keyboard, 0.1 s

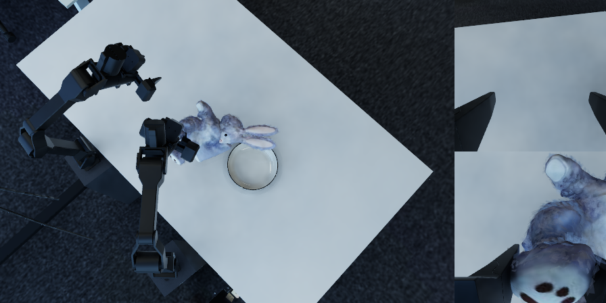R -164 1261 362, 23 73 64, 88 12 -46, 41. L -242 1163 536, 59 65 47, 61 2 -79, 86. Camera 1447, 0 97 23, 100 0 0

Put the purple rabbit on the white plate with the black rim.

R> d1 r1 x41
